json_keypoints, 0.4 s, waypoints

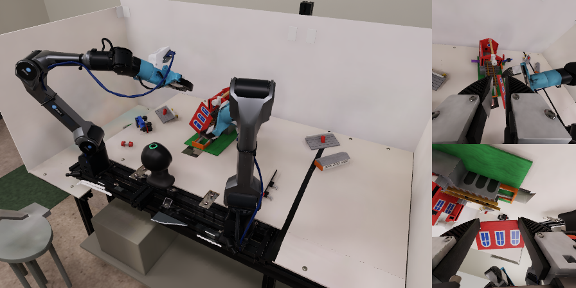R 281 -15 261, 14 77 -62, -94 -9 -32, 78. L 262 63 398, 74 -42 -53, -27 -90 34, 23. Camera -543 -509 840, 71 40 -57, 49 -87 0
{"right": {"points": [263.4, -106.9, 335.7, 327.1, -10.4, 276.9, 234.4, -18.8, 245.1]}, "left": {"points": [173.1, 112.6, 461.2, 255.9, 43.0, 404.9, 267.5, 82.1, 390.2]}}

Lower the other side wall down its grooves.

{"right": {"points": [263.1, -97.5, 357.3, 319.1, -1.2, 304.3, 264.1, 6.4, 290.8]}, "left": {"points": [173.2, 112.6, 461.3, 256.0, 43.4, 404.7, 267.4, 81.9, 390.3]}}
